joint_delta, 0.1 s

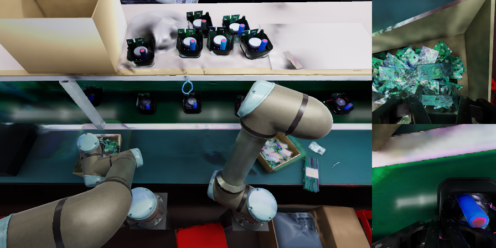R joints 63 -67 122 -164 -84 -17, 580 -341 30, 34 -5 -94, 13 99 0, 4. L joints 108 -102 154 -154 -76 -55, 226 515 54, 11 29 -95, -97 25 -3, 56. Camera -126 37 1038, 50 2 -86, 2 -100 -2

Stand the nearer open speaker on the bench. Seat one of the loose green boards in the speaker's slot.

R501500498502500501496 L500489495516500500497
